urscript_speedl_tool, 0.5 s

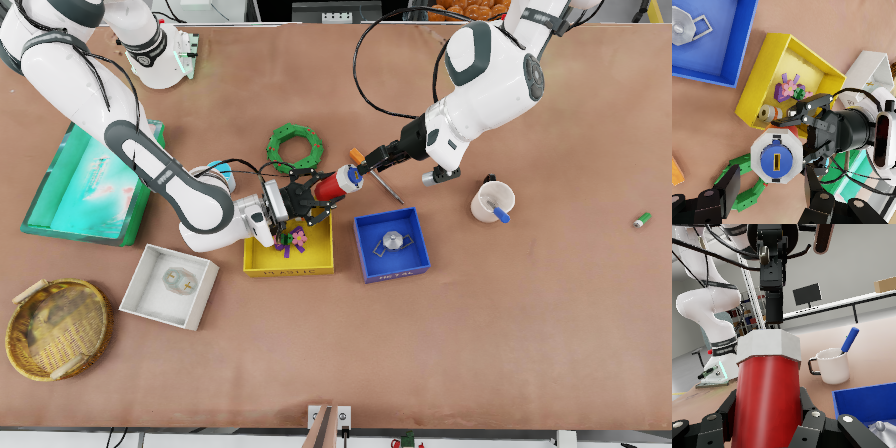R -11 853 384, 93 3 37, 35 23 -91, 53. L 64 770 389, -64 76 -6, -68 -60 -42, 58. Camera 1039, -1 95 32, 100 1 0

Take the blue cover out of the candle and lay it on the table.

speedl(in_tool([0.000, 0.000, 0.000, 0.00, 0.00, 0.00]), a=5) # right
rq_move(218) # right
speedl(in_tool([0.000, 0.001, 0.000, 0.00, 0.00, 0.00]), a=5) # left
rq_move(88) # left
